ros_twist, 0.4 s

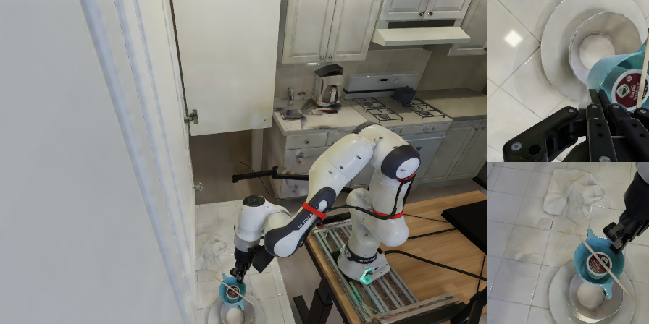R 534 20 172, 19 17 -97, 75 62 25, 4. Camera 656 510 1082, -21 -77 -60, -96 26 0

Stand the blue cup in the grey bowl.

twist: {linear: {x: 0.007, y: 0.049, z: -0.036}, angular: {x: 0.00, y: 0.00, z: 0.00}}
gripper: {position: 0.000}
